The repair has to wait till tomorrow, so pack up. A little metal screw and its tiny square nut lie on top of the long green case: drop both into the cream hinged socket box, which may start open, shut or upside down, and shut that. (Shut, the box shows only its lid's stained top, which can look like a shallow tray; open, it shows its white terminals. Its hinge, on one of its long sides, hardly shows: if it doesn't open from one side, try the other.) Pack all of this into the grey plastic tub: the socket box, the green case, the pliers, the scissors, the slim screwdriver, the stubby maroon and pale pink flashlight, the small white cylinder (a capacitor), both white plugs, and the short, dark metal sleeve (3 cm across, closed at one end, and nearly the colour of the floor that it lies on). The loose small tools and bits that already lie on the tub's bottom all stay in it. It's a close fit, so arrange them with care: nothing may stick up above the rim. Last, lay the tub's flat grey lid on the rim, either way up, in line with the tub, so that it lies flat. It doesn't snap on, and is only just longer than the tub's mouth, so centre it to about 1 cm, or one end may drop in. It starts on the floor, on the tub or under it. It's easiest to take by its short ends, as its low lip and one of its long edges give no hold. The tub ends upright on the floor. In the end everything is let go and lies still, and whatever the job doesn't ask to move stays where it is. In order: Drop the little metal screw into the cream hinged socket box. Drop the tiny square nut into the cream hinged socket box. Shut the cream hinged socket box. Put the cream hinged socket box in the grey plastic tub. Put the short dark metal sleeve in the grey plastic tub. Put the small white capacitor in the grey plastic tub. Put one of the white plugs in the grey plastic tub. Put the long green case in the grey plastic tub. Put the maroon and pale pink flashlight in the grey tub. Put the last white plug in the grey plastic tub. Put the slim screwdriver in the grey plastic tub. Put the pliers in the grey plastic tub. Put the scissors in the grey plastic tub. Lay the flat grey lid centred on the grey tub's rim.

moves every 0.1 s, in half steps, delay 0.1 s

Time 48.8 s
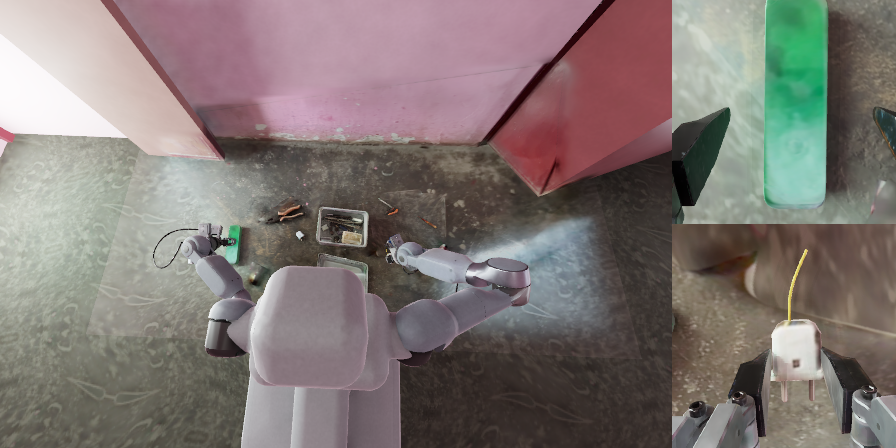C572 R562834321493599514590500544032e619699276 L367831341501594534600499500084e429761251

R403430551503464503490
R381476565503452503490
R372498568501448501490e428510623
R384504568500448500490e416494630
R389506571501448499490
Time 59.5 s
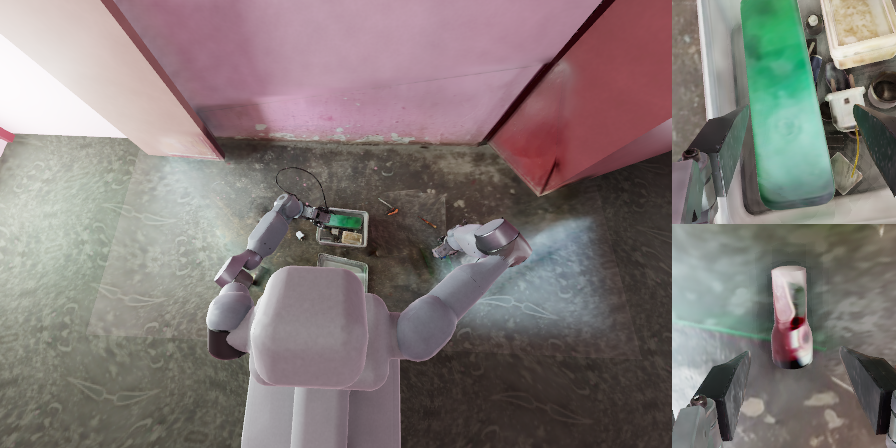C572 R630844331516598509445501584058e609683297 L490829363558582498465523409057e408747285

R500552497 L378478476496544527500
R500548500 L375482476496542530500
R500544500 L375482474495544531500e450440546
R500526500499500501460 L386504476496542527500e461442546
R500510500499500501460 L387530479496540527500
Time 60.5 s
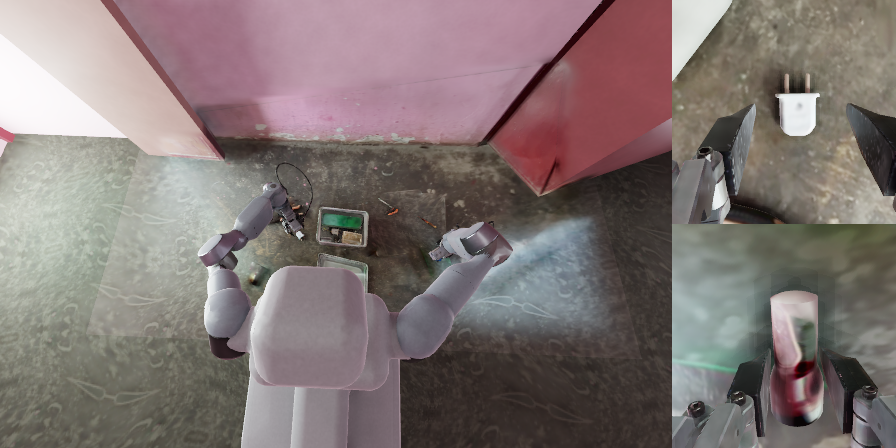C572 R630854330516598509445501584032e606694299 L451843353522594472421500439055e400734299

L494508503
L501498504
L501498504
L501498504
hold
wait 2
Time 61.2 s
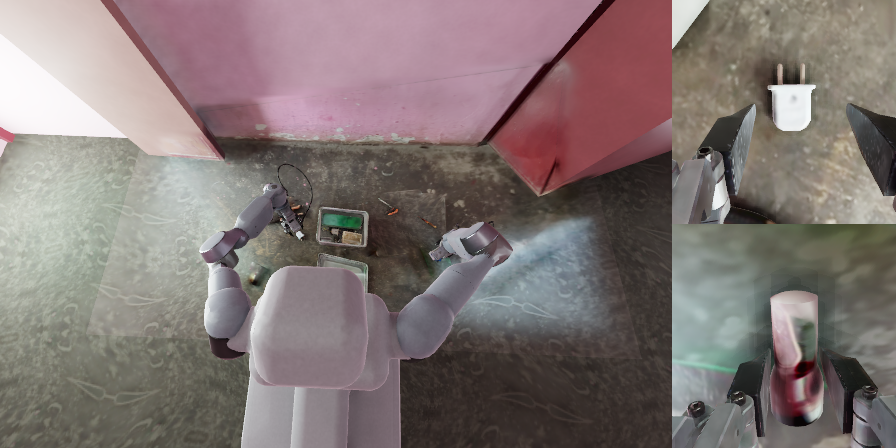C572 R630854330515598509445501584032e606691300 L450844353521594472421500439055e401733301

hold
R496472501500498500490
R490442502500496500490
R453430511501474499490
R411434514500454500490
R369450515500440503490
R360464518501432501490e472456532
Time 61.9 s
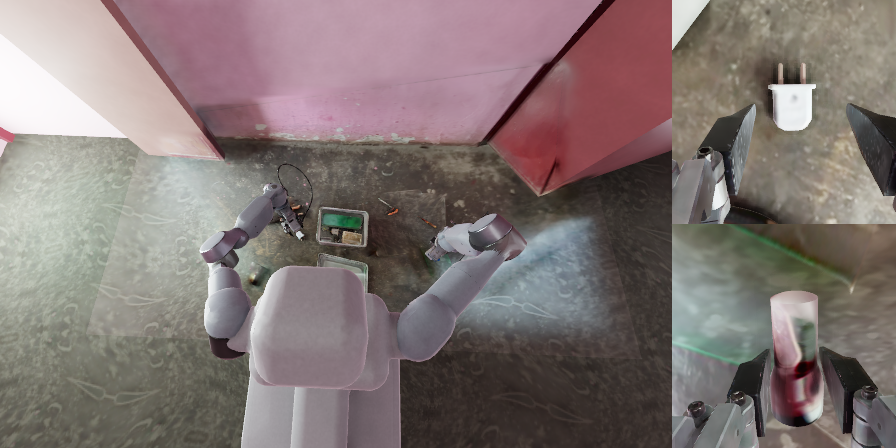C572 R614840334512598514423501563032e605678303 L450844353521594472421500439055e401733301

R356470514499432501490e462466536
R357472515499434501490
R357470521500430500490
R362470516500430500490
R362470516500432500490
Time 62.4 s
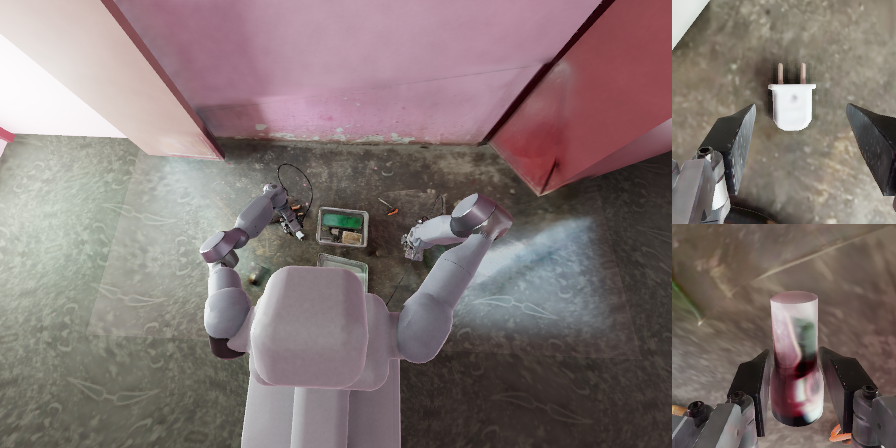C572 R577833338501598517400501504032e591670314 L450844353521594472421499439055e401733301

R363472518500432500490
R362472519500430500490e423478537
R360470521501430501490e428480528
R358470523501432501490
R358470523501432501490
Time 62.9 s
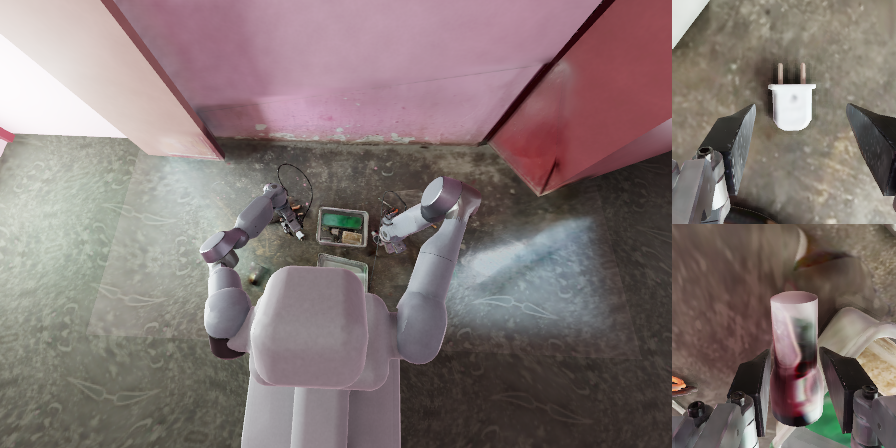C572 R541826341491599514418500443032e570664324 L450844353521594472421499439055e401733301

R358470526503432500490e439490516
R360468529503432500490e453498511
R352468529503432503490
R352470529503432503490
R380506529503444503490e444536509
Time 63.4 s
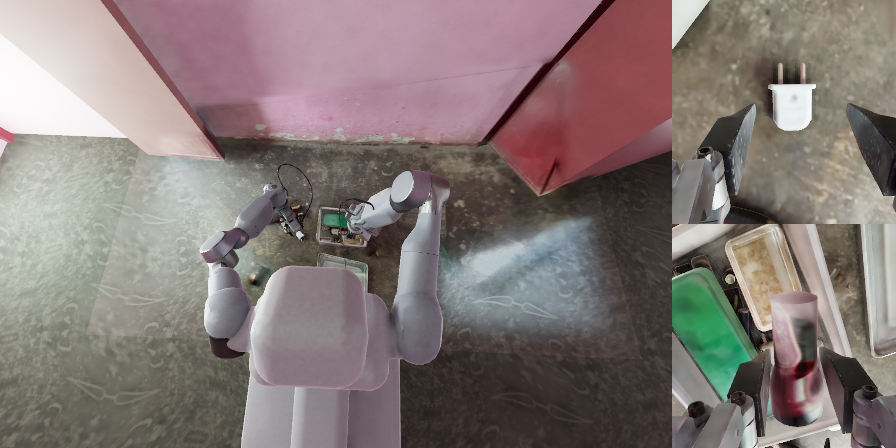C572 R505819345484599505469499405032e552665328 L450844353521594472421499439055e401733301

R404544530503454500490e480582509
R448580514501480501490
R473594507
R501592504
R503580506e522594488
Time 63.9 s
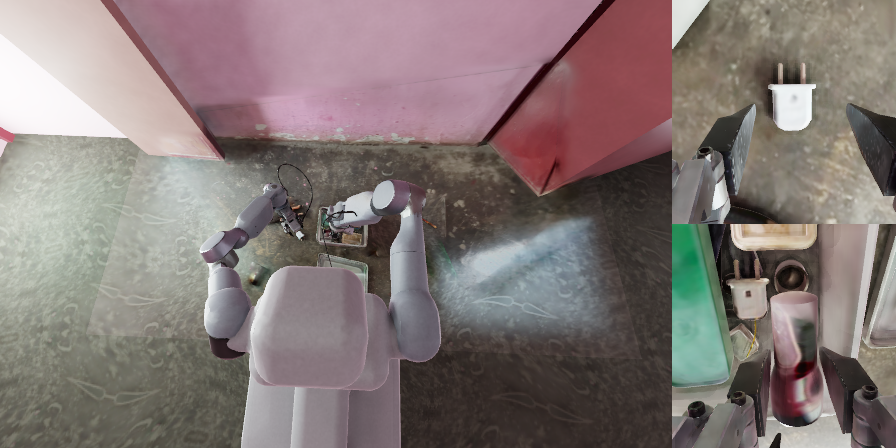C572 R493837348483598503488501401032e545681329 L450844353521594472421499439055e401733301

R500560506e531580485
R497544503
R496520507499500501514
R499506507500500500510e507514496
R499500510503500500508e511508497
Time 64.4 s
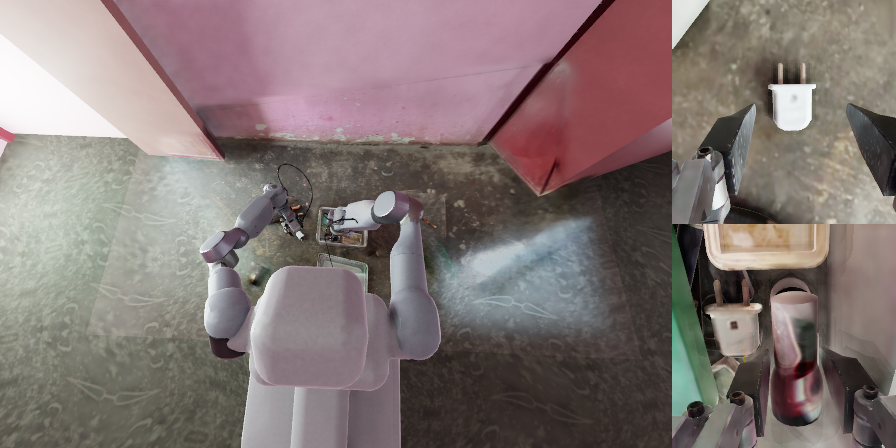C572 R493846349483599502488500401040e548694327 L450844353521594472421499439055e401733301

hold
hold
hold
hold
hold
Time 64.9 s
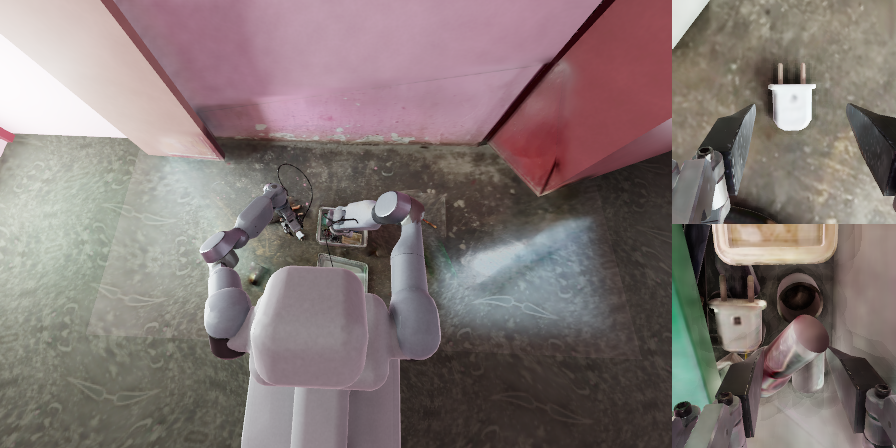C572 R493846349483598503488500401041e549694327 L450844353521594472421499439055e401733301

hold
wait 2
R500472500
R500442500
R513408504500502500500e564440503
R527388507503504500500e583428497
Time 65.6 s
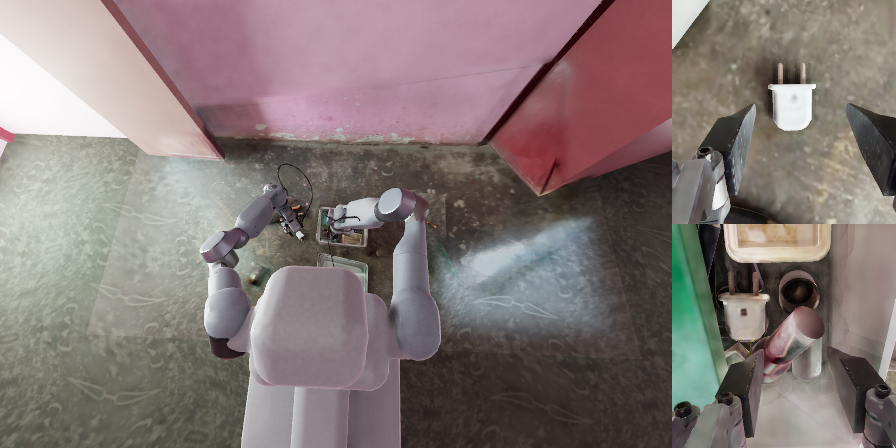C572 R494836349484599503488501401041e555688327 L450844353521594472421499439055e401732301

R571426513506510500495 Le493484513
R608468515507512498495 Le492482514
R642502515507516496500 L490502502
R642508518507516496500
R640510516507516496500
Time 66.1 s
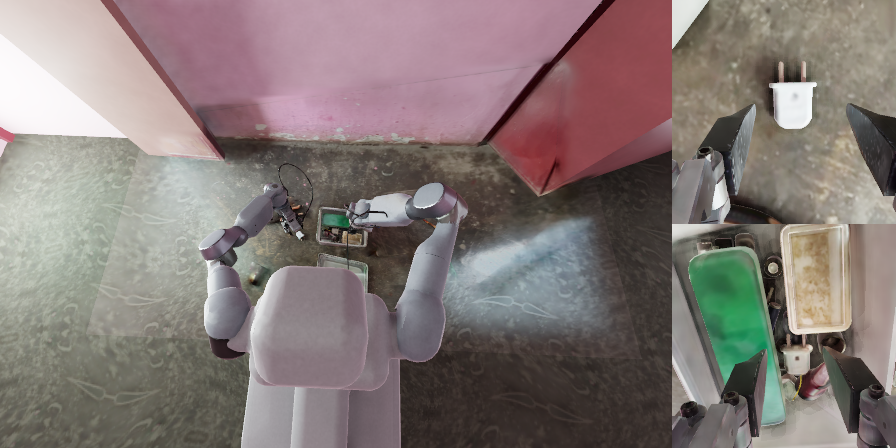C572 R521827354486598512476508403037e576678322 L450844354521594472421499439055e401731302

R640510519508516497500e579494462
R642510520508516497500e574498458 Le495484511
R643510519507518496500 Le493484513
R642510520508518494500 L496516504500498500500
R642510523510516496500 L503532506499494499500
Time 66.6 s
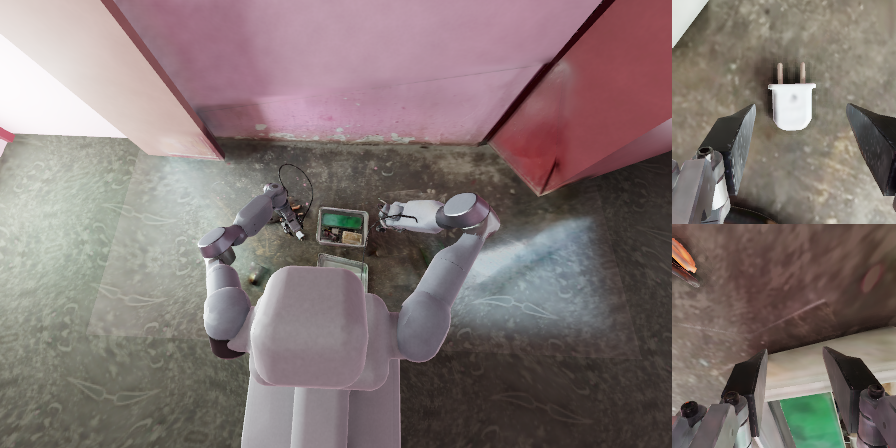C572 R557830360491597521462516409037e594677313 L450845354521594473421500438055e401730304

R643510525510516496500 L504540501500494500500
R647512520508518494500 L503542500
R645512520507516496500 L501540496
R645512520507516496500 L501534496
R647510523508518494500 L500520497497498500460
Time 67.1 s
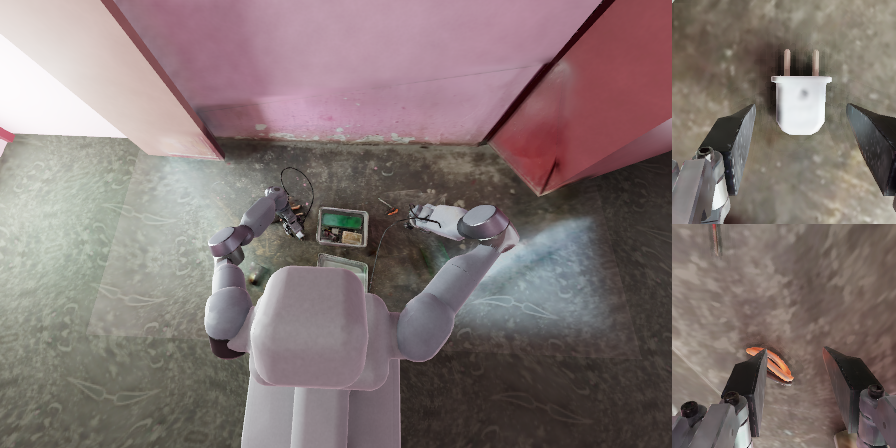C572 R592832366497595530450525417037e603680305 L450855355522594473423500437055e407732305

R646510522508518494500 L499508499499498501460
R628532518507514496500 L501500501500500500460
R605552515507512496500e497568489 L503498503501500499468
R555560506503508497500 L501500501500500500468e496488510
R517558503 L501500501500500500468e497486511
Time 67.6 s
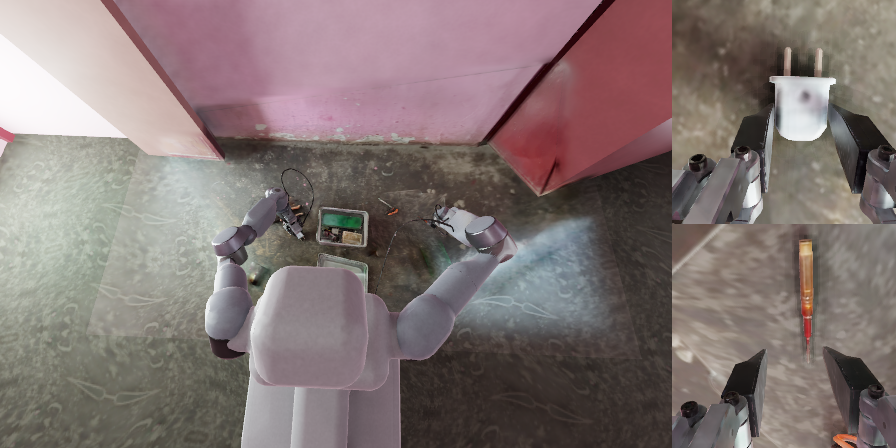C572 R620841370504593535442531425037e606689301 L451856354523593472424500436032e409733305

R497534503 L496500504
R500512500
hold
hold
hold
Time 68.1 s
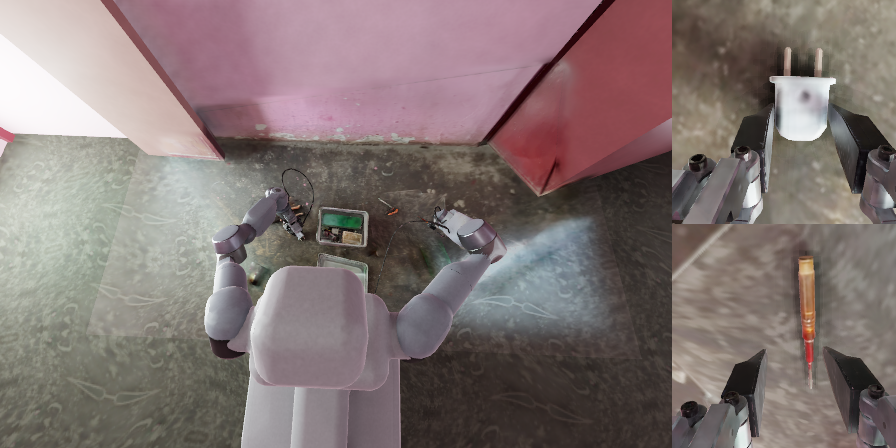C572 R620845370504593535442531425037e604695301 L450856354522594473423499436032e409731306

hold
hold
hold
L500470500
L500442500
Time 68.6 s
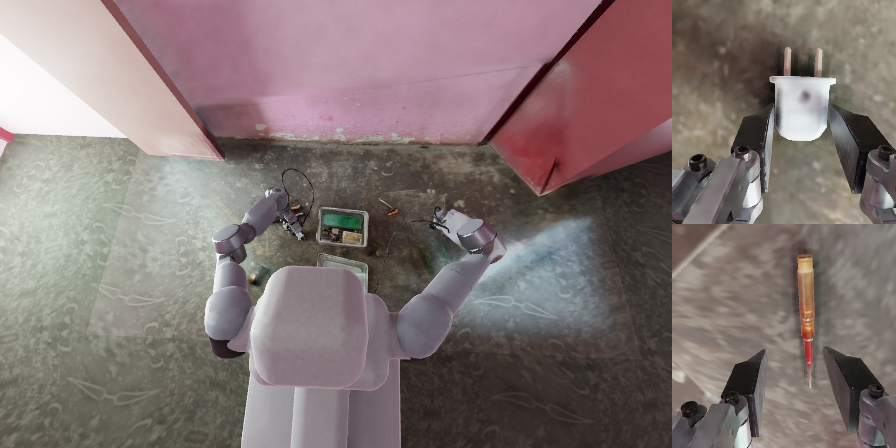C572 R620845370504593535442531425037e603695301 L450854354521594472424498436032e406730306

L504404504
L511378503
L544376501503492497490
L573388496503482497490
L616440484501468496490
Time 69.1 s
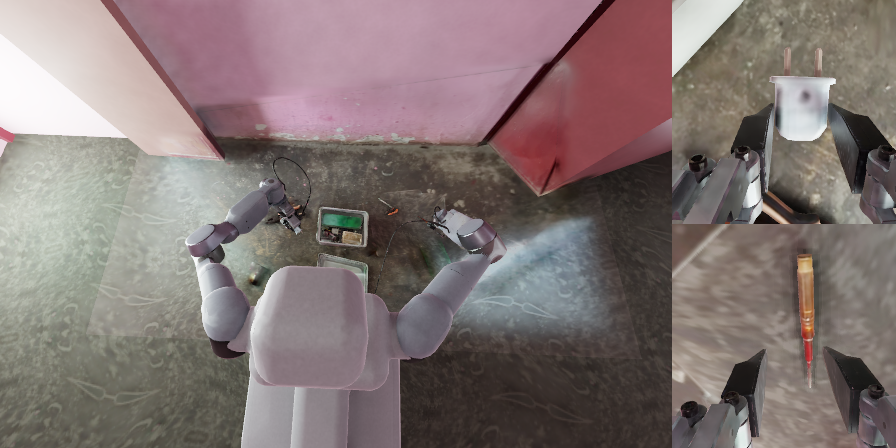C572 R620845370504593535442531425037e603695301 L455828354523594474430498429032e394724304

L635484481503456497490e516516498
L648510468500454497490e534532497
L645512465499456499490
L645510468497454497490
L644508472500452497490
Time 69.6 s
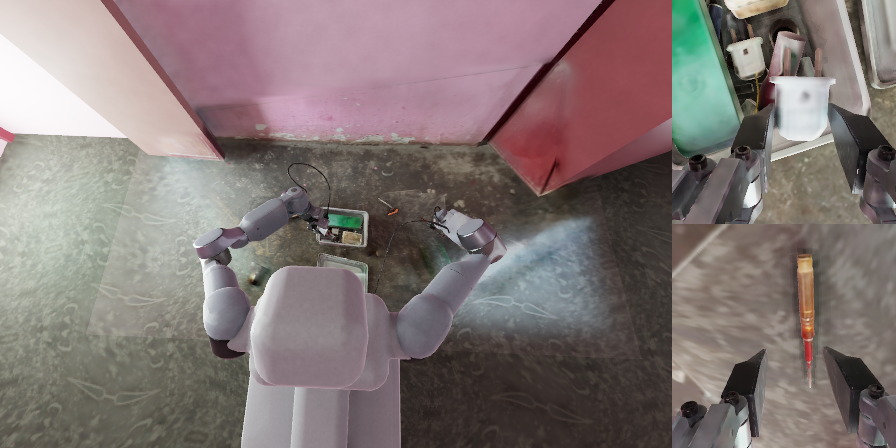C572 R620845370504593535442531425037e603695301 L489828350532594489468499405032e400730302

L614526477500464497490
L587546476497476497490
L537564488497486500490
L508570491
L493560499
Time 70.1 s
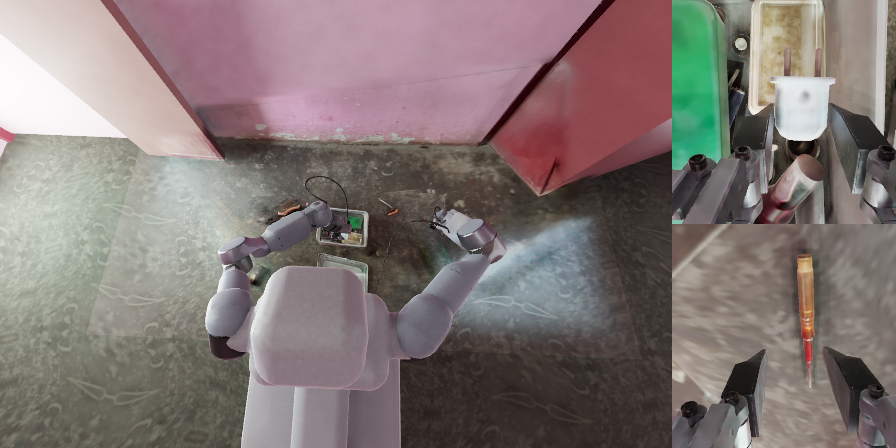C572 R620845370504593535442531425037e603695301 L508839347535594495488500401032e413740298

L496546496
L500524497500500500514
L499514496500500500510
L493512493499500501508
L493510493
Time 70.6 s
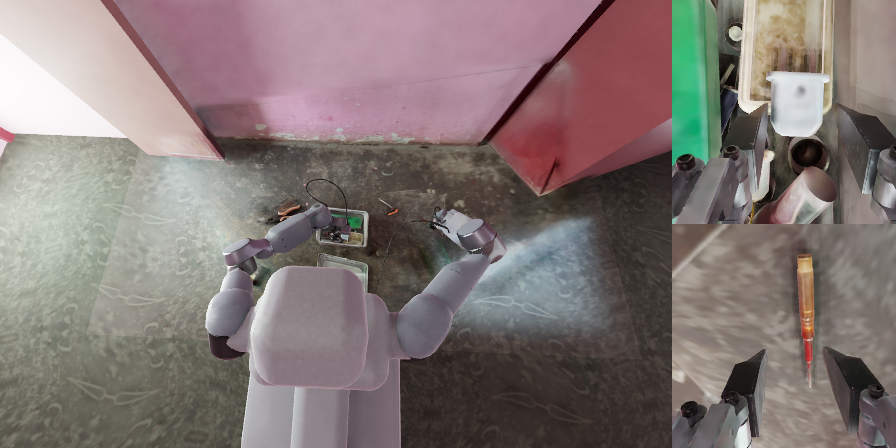C572 R620845370504593535442531425037e603695301 L508843347536593495488500401040e416742298

L491510494
L493510496
L494510494
L494510494
L494510494
L493510496
L493510496
L494510494
L494508494
L494508494
L494510494
L494508494
L494508494
L494508494
L494508494
L494508494
L494508494
L494508494
L494508494
L494482494
L494454494
L487414504500498500500
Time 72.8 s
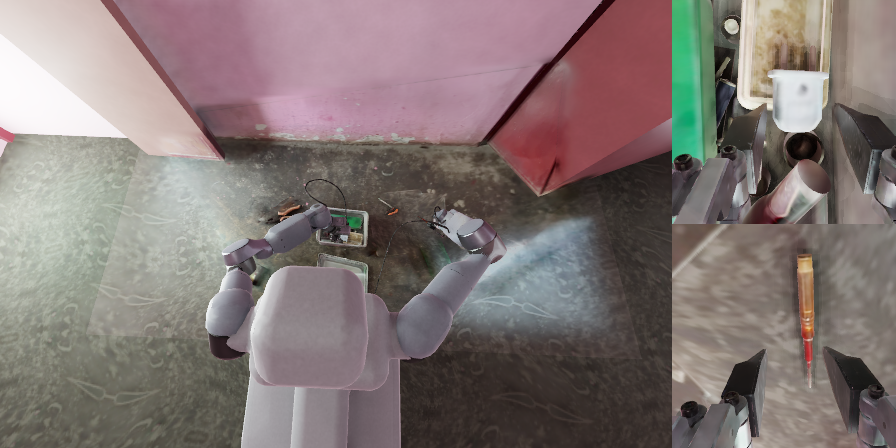C572 R620845370504593535442531425037e603695301 L506841346534594495489498401041e412740297

L482390513501496499500
L437428534503488497532
L400474545503482497532
L369510549500476500522
L376516547500476500506
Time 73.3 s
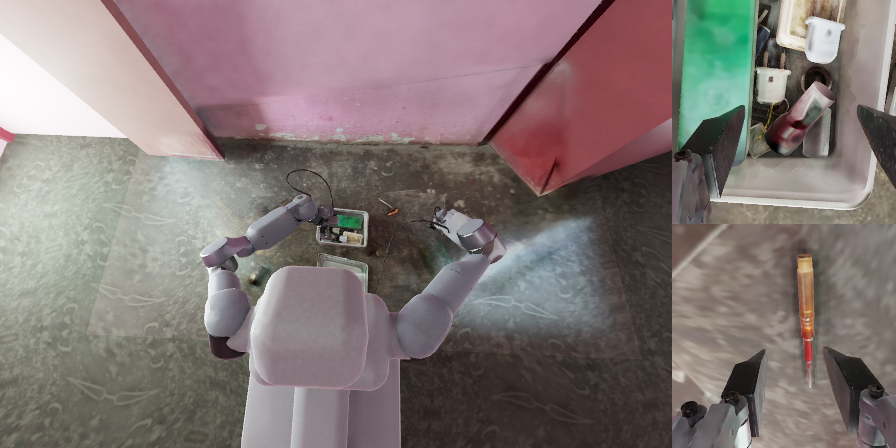C572 R620845370504593535442531425037e603697301 L487827355535594500501499400072e398735295

R501524501 L375520549500476500500
R503550503500504500500 L372522549500476500500e461496465
R504558499 L369522549499476501500e468496469
R507552498 L372522546497476500500
R510528501501502499464 L369520549500474500500
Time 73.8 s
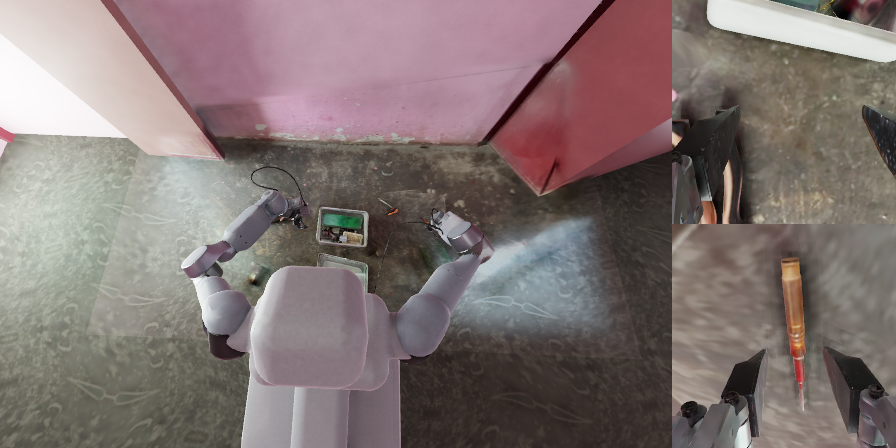C572 R619855371504594535440530426037e599704302 L456832368535594507521499402073e388733289

R500500500500500500500 L500500500500500500500
R500500500500500500512 L500500500500500500500
R500496500500500500531 L509496503
R499496499500500500529 L466504512500494503500
R503500497500500500510 L496502499
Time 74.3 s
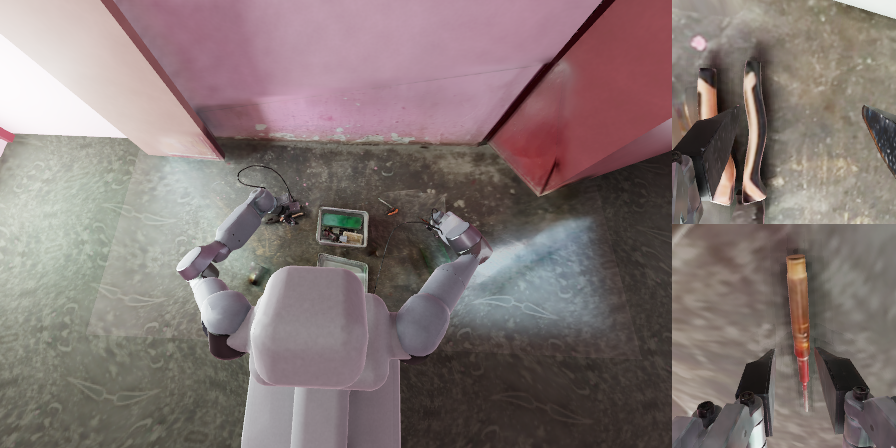C572 R618854371503593536440530426034e599705302 L449833371534594509527500404073e386732288

R506500497 L504500499
R507500498
R504500499
R504500499
hold
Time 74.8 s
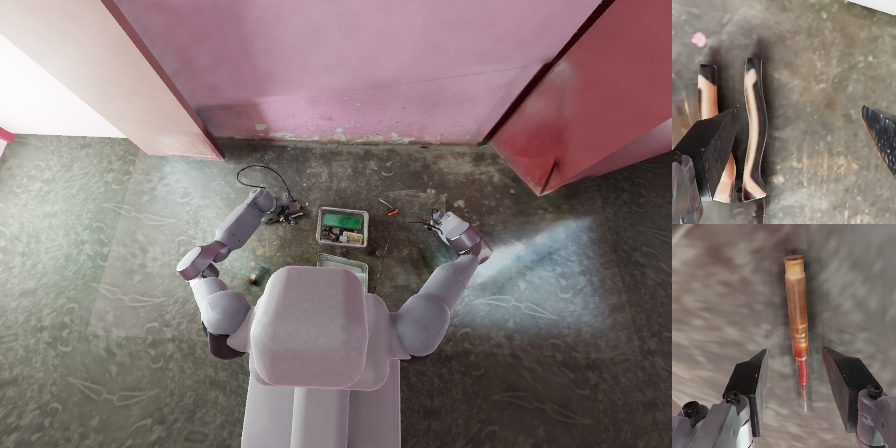C572 R619854371503593536440530426036e599705302 L449833371534594509526499404073e386732288

hold
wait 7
R500502497500502497500
R503506494
R500506494
R500506497
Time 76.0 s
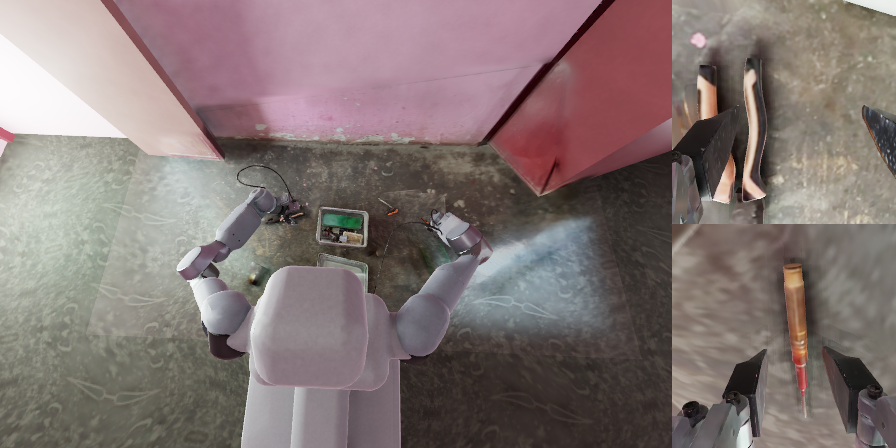C572 R620854370505593535440531426036e599705301 L449833370534594509526499404073e386732288

R499504501
R497504503
R494504503
R494506503
R500500500
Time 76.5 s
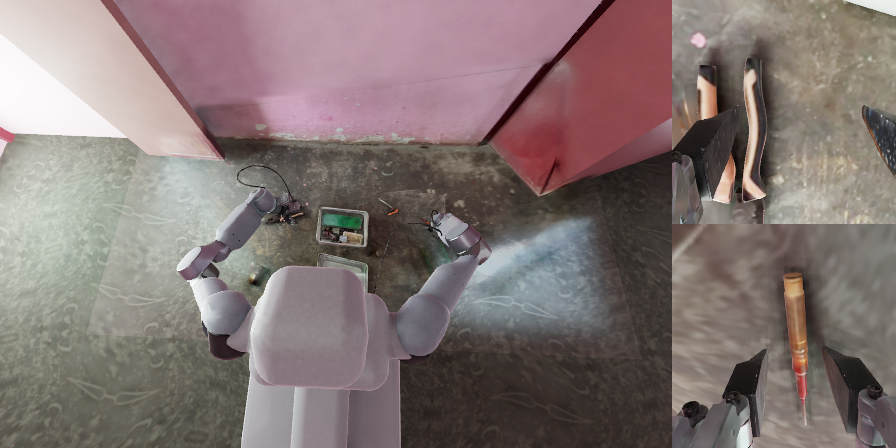C572 R621855370505593536440532426036e598706301 L449833370534594509526499404073e386732288

R500500500
hold
hold
hold
R497498500
R497498500500500500464
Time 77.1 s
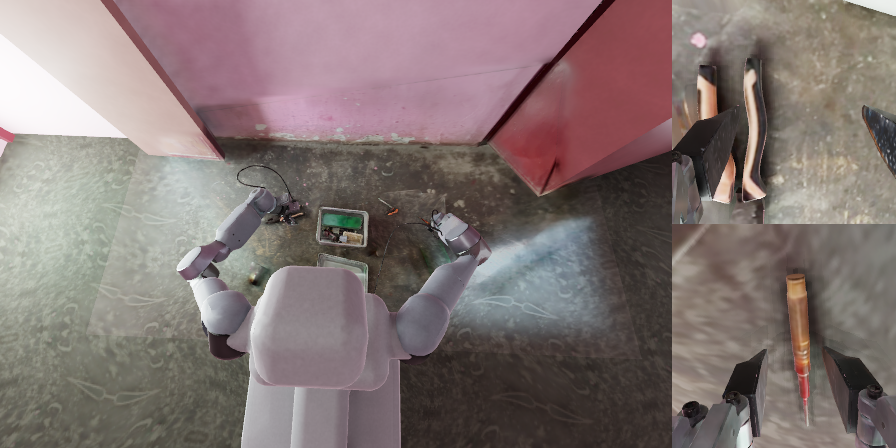C572 R620855370505593536440531426036e598706301 L449833370534594509526499404073e386732288

R499500501500500500464
R503500500501500499476
R501500501500500500493
R499500499500500500493
R501498501501500499493
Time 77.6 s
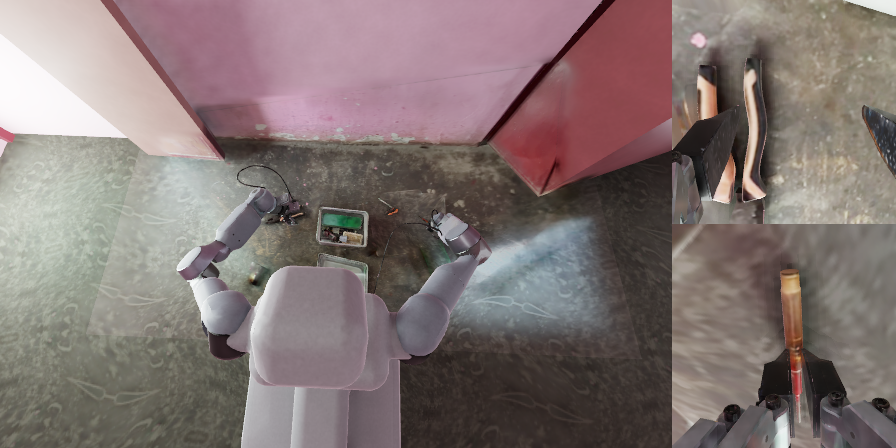C572 R621855370505593536440532426008e599706301 L449833370534594509526499404073e386732288

hold
hold
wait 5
R497474500 L475512509500496500500
R493446499 L449524518500490500500
R453432499499494501493 L418536530500484500500
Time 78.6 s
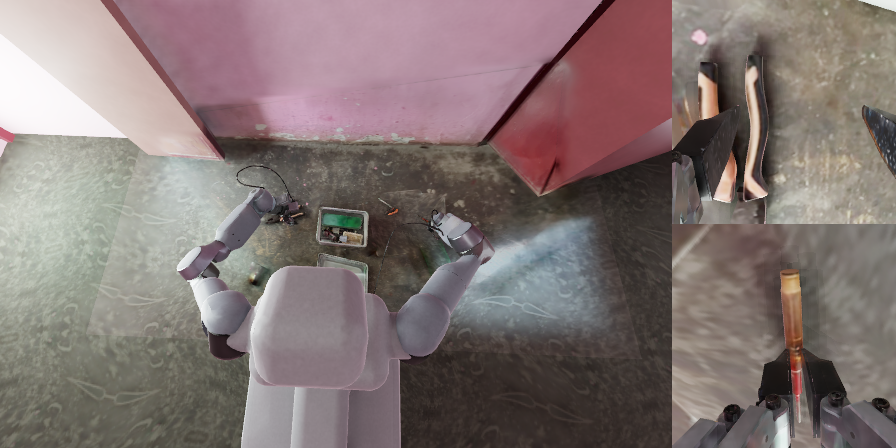C572 R621850370506593536440532427008e601700302 L445835372534594510528499404073e386732288

R409432493500490503493 L401544533500482500500
R370450488499486504493 L413538527500482503500
R355466482499484504493 L437528522500486503500
R350472483499482504493 L473512513500494500500
R351472481499482504493 L487502507
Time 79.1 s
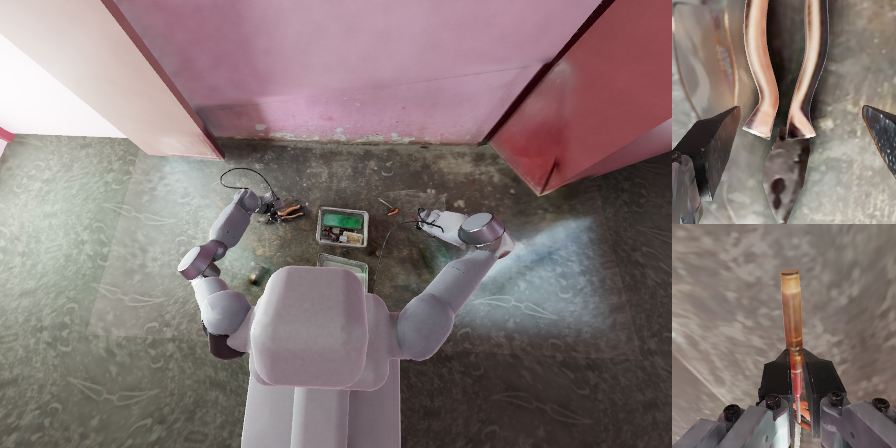C572 R594838367502593536449532420008e603685304 L428843378532594513539500408073e387732288

R354472484499482501493 L499498504
R354472484499482501493
R351468487500482503493e476492522
R356468485500484503493e473496522
R354470484499484504493
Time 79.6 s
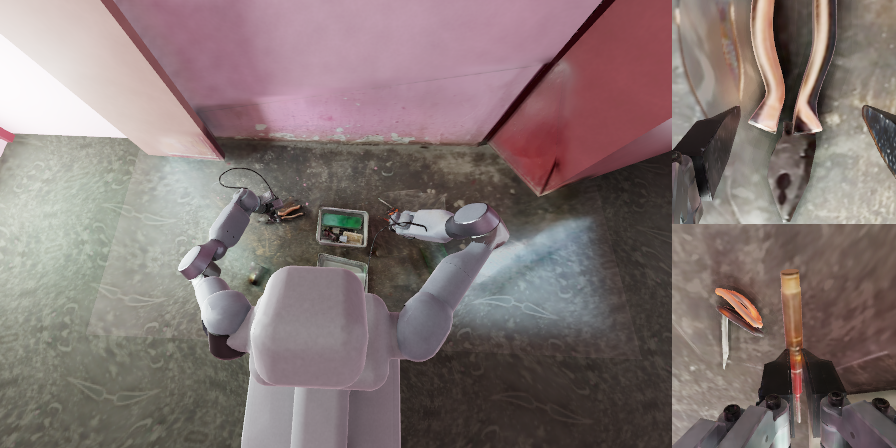C572 R560830364497593536462532413008e597681310 L428843378532594513539500408073e387732289

R351470484499484504493
R356470485500484503493
R354470484500482503493
R357470484500482503493
R358468485499484501493
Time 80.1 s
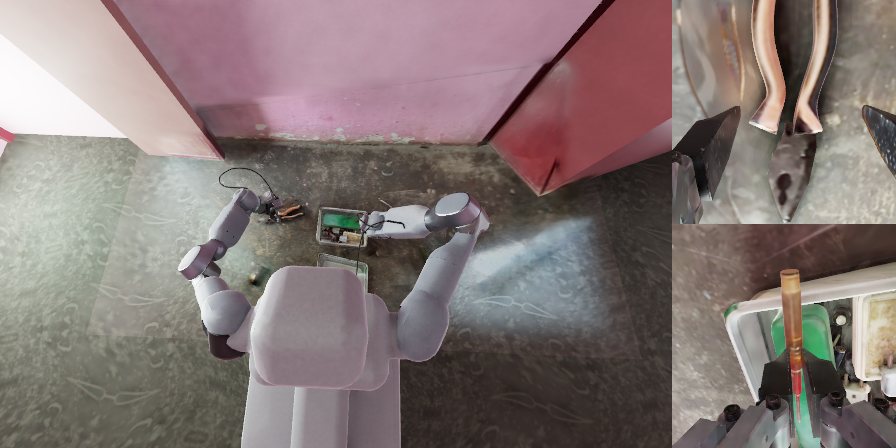C572 R525823360491593534474531409008e584682319 L428843378532594513539500408073e387732289

R364488485499484501493
R367508485500484503493e406518537
R425556488500492500493e424542521
R476588499
R510594498
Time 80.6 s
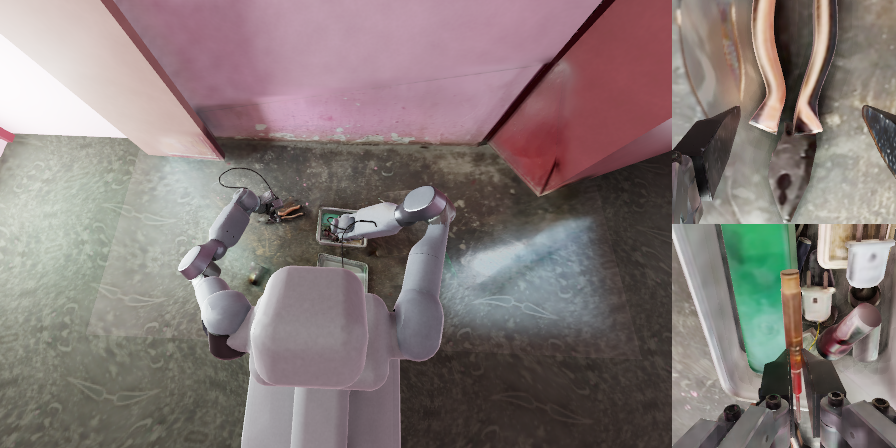C572 R501830358487593534483531407008e567688325 L428843378532594513539500408073e387732289

R503576497
R499554499
R500542500
R497524500499500501514e503526491
R497508500499500501512e508516494
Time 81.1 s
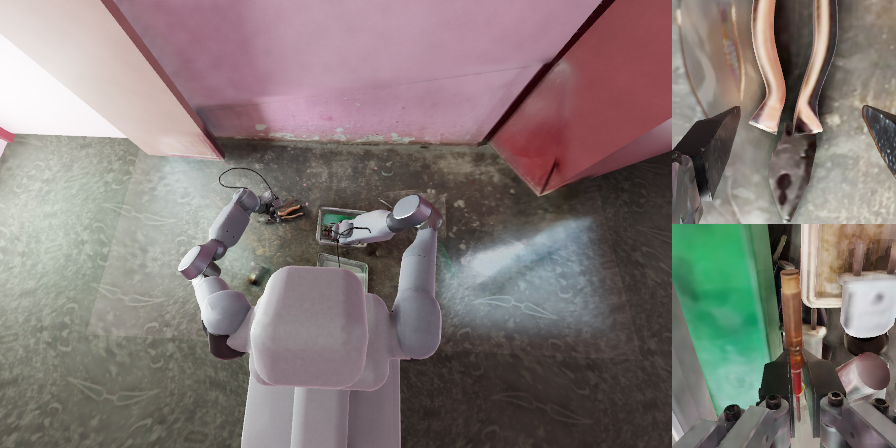C572 R501843357488594533484531406010e563698324 L428843378532594513539500408073e387732289

R497500500499502501509
hold
hold
hold
hold
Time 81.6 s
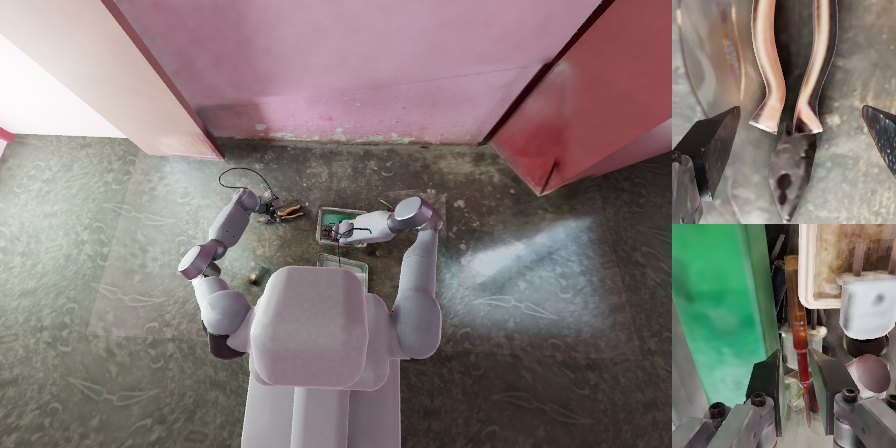C572 R501843357487594533483530406019e564698323 L428843378532594513539500408073e387732289

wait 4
R500472500
R500442500
R523412514503492494500
R547400520503486491500
R593438540501478482540 L499518504500506500500
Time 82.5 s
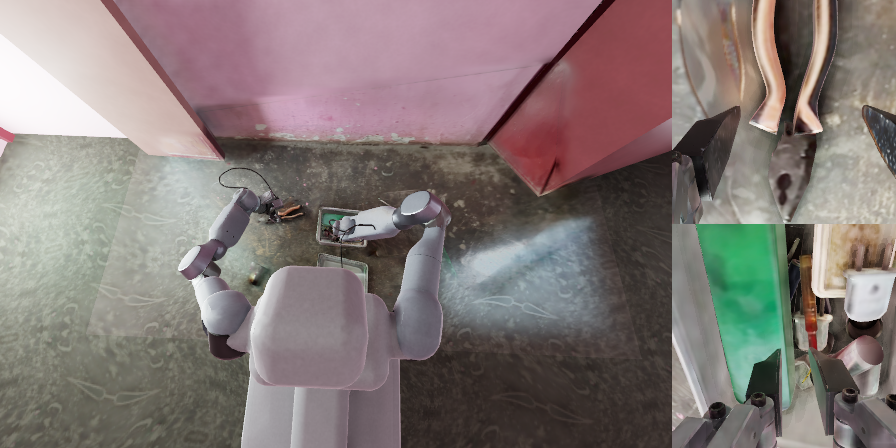C572 R506828359489594532488531406019e567689324 L428843378532594513539500408073e389733290

R625482549501470473540 L497536509500512500500
R645504557504468470530 L493546504499508501500
R644506559504468470512 L490546502
R645508557502468469500 L492544500
R644506559502468469500 L494540500
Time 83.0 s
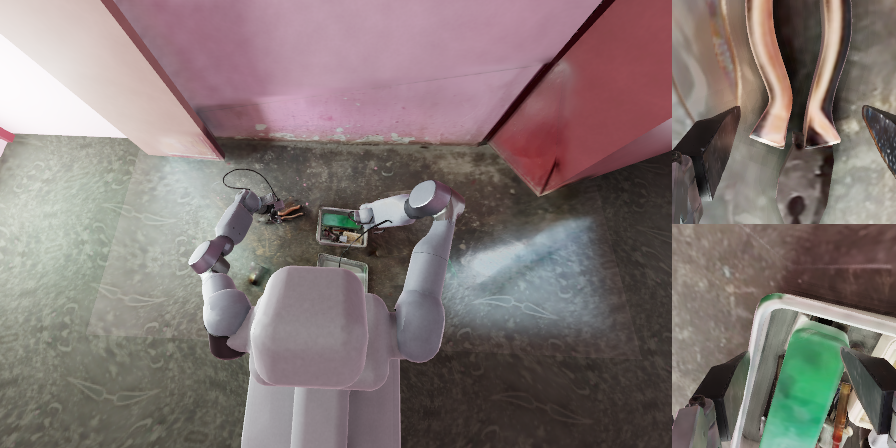C572 R538828371503595532524530408060e569676325 L428853379533594512534500406073e395734294

R645506557501468470500e507496498 L494524500499500501460
R645506557501468470500e513506496 L493508499499500501460
R628528549502474475500 L496500501500500500460
R607548539501478479500 L500500497500500500460
R558560517500488489500 L500500497500500500460
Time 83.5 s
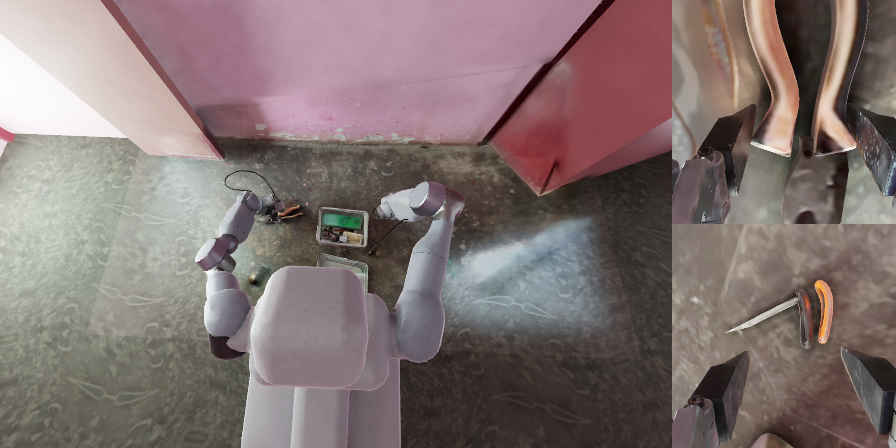C572 R570833384515592535553522418060e569678325 L428855380533594512534500406055e398735296

R521558507 L500500497500500500460
R500536500
R497512500
R497498506
R497498503
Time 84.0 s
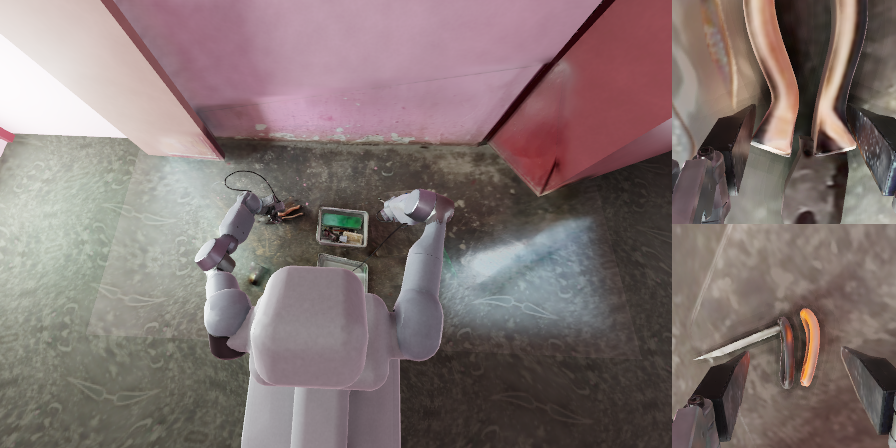C572 R573841385517592535555521419060e567687325 L428855380533594512534500406055e396735295

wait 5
L500472500
L499444499
L503400508
L513374510
L544372509503508497460
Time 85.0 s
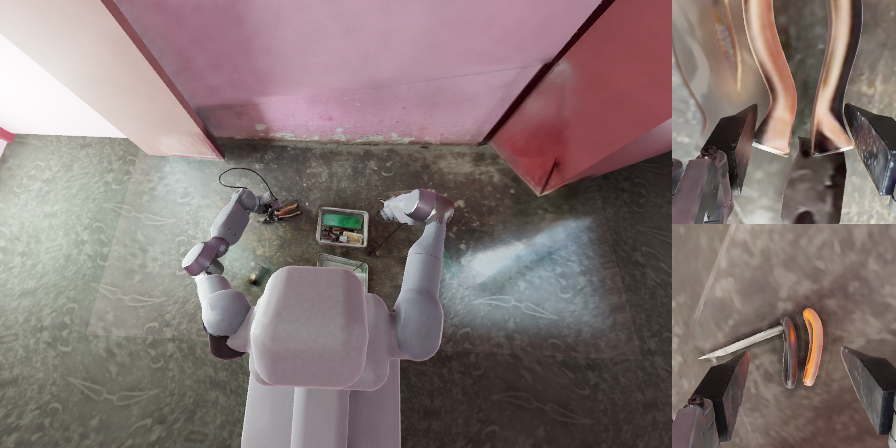C572 R573840385517592535555521419060e567687325 L426839378532594511536499407034e388731291

L572386500503514497466
L614434494504522499481
L500500500500500500493
L500500500500500500500
L483496506
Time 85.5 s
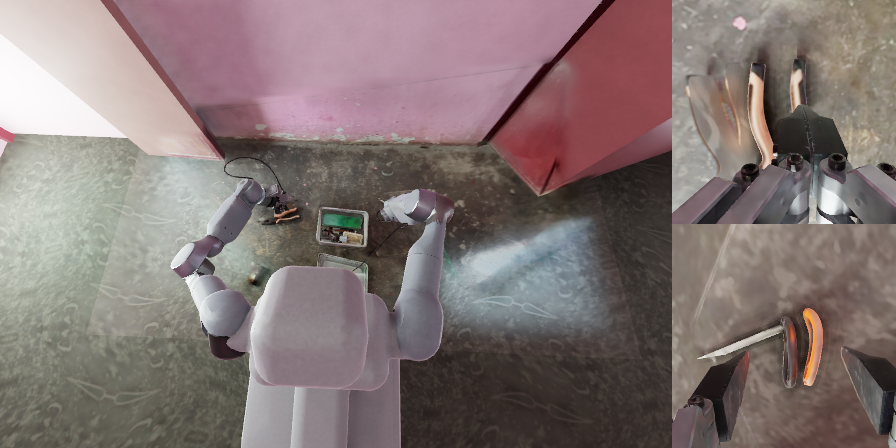C572 R573840385517592535555521419060e567687325 L433827377532594509531499405000e384728290

L527486507504504499500
L509496503
hold
hold
hold
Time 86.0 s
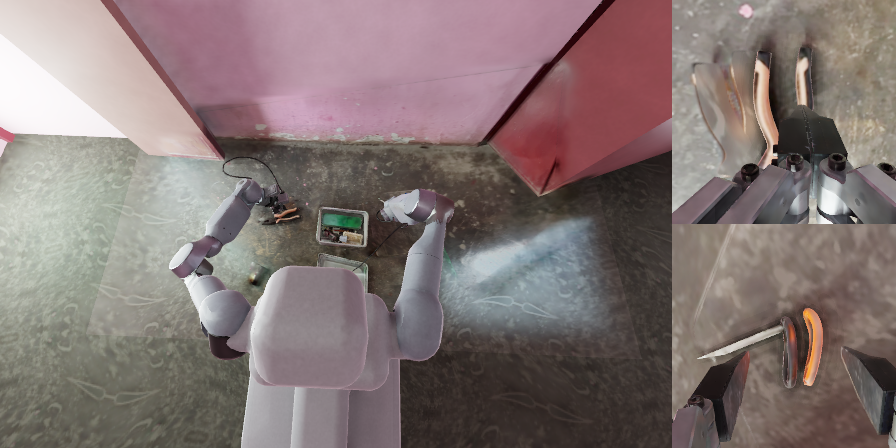C572 R573840385517592535555521419060e567687325 L437825378533594510529500404000e383728290

L486520503500500500540
L473540502500500500540
L458562501499498501540
L453576499497496500540
L459568496497496500534
L465552496499496501521
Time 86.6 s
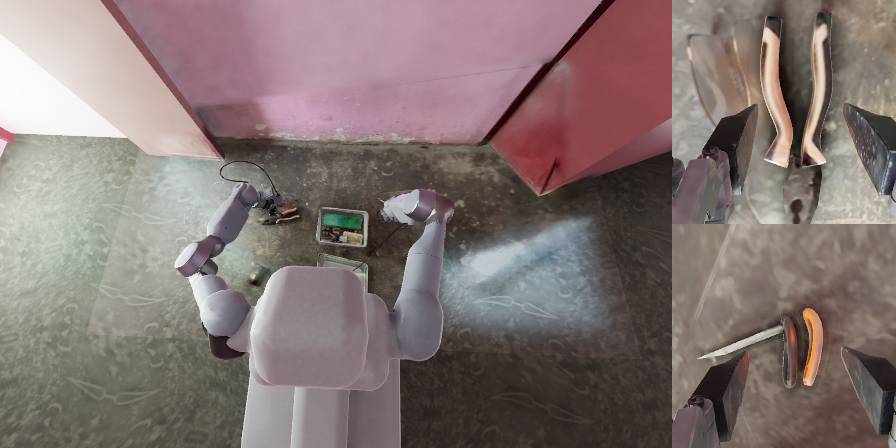C572 R573840385517592535555521419060e567687325 L429839379534594510530500404066e386730291

L482526499500498500507
L494510497
L501504499
hold
hold
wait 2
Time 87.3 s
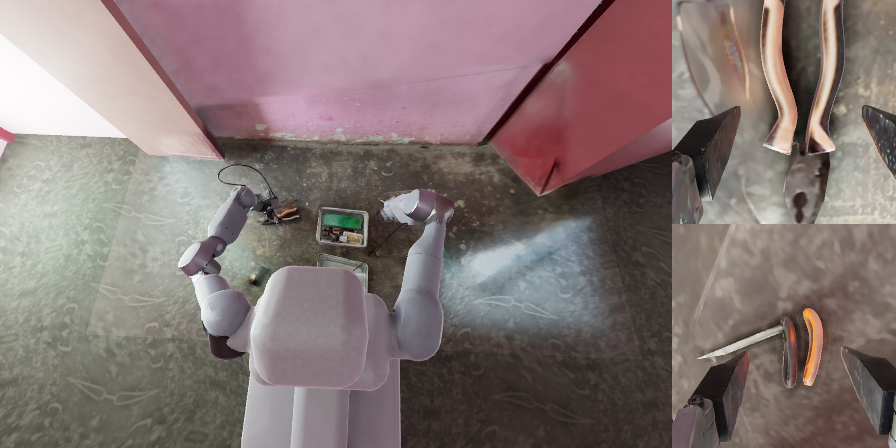C572 R573840385517592535555521419060e567687325 L426842379534594511530500405073e388731291

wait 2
L496518496
L491538492
L491550489
L491552492
L494546494
